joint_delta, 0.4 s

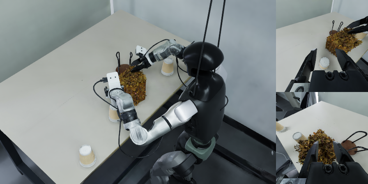R joints -66 -33 19 -1 67 69 -9, 380 -6 180, 62 57 -54, 68 -74 -1, 36. L joints -44 73 1 -11 -70 64 -18, 345 171 210, 71 -50 -49, -57 -82 1, 50. Camera -321 786 1145, 44 -52 -73, -76 -65 0

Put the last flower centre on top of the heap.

R482496486504515524492499 L500500500500500500500501
